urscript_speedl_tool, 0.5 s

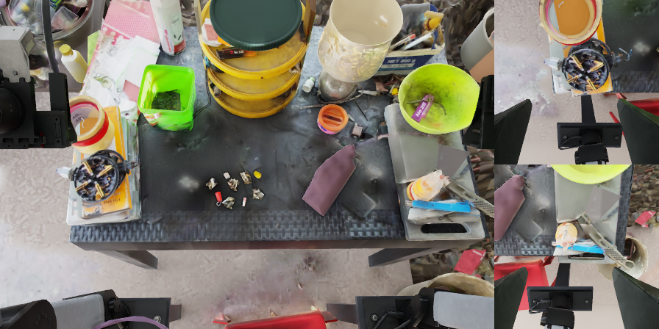R 396 509 239, 0 89 46, 100 0 1, 87. L -311 505 238, -2 87 49, 100 1 1, 87. Camera 815, 1 94 35, 100 -1 0

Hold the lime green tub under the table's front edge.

speedl(in_tool([-0.022, -0.045, 0.045, 0.27, -0.02, -0.49]), a=5) # right
rq_move(0) # right
speedl(in_tool([0.024, 0.038, 0.061, -0.27, 0.06, 0.50]), a=5) # left
rq_move(18) # left
